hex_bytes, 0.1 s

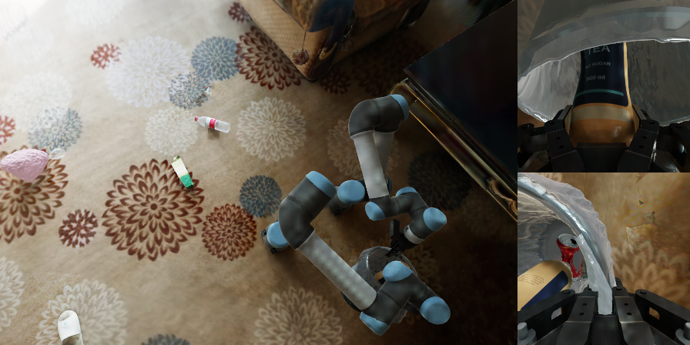R 584 1185 -10, -23 87 -44, 41 49 77, 6. L 574 1111 -86, 16 94 30, -89 0 46, 60. Camera 1455, 0 96 30, 100 0 0

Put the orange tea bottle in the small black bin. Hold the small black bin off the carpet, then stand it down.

800800800800800800FF67FF801811800800800C0B
